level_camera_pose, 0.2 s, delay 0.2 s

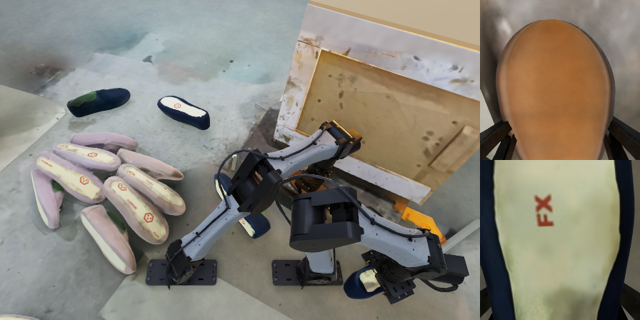R 385 791 158, 4 100 2, 35 1 -94, 78. L 231 772 430, -8 100 0, 63 5 78, 77. Camera 849, 1 83 56, 100 -2 0
R596698289504600502535501406078 L558693357492600500563505578077

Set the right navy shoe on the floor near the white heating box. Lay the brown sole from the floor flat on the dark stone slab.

R596698289504600502535501406038 L558693356493600503563502578036
